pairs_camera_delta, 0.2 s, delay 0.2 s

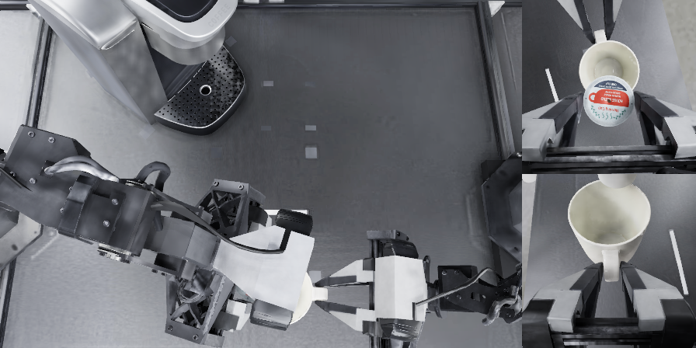R 79 151 589, -80 12 58, 7 -95 30, 16. L -5 115 515, 43 38 82, -27 92 -28, 49. Camera 794, 0 -29 -96

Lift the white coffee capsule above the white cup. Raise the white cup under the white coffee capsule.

R: position x=-3 y=+1 z=-7 rotation rx=-0.1 ry=-0.6 rz=+0.1 grip=-16 | L: position x=+2 y=+1 z=-11 rotation rx=-0.3 ry=+1.4 rz=+0.0 grip=-16
